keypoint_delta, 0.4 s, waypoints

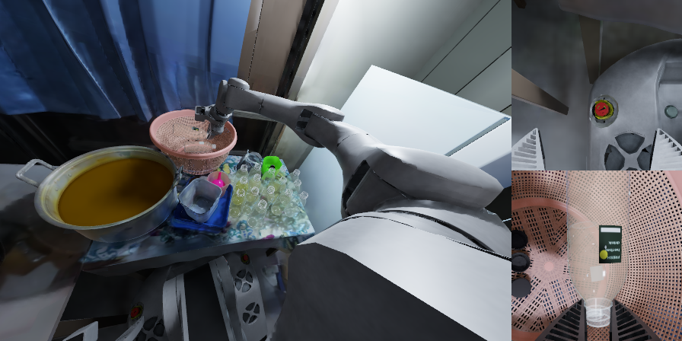R -142 484 675, -30 86 41, -18 -48 86, 27. L -259 771 -64, -15 94 31, 90 0 44, 119. Base. Head -30 50. Camera 649, 18 70 69, 97 -24 0

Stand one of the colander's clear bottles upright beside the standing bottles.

R532444472441435574469419552 L500500500500500500500500500 B500500500 E500500
